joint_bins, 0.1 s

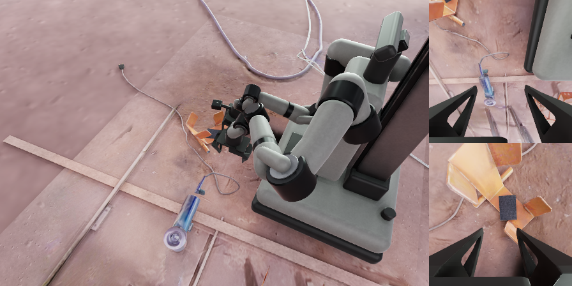R joints 13 -4 -18 -117 -21 82 -11, 453 -78 127, 41 9 -91, 22 -98 0, 62. L joints -55 73 -74 -141 -6 58 -57, 316 176 285, 3 0 -100, -100 1 -3, 89. Camera 100 756 1145, 27 -55 -79, -90 -44 0

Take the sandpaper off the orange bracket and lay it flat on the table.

121 127 132 144 129 121 123 212 128 128 128 128 128 128 128 254
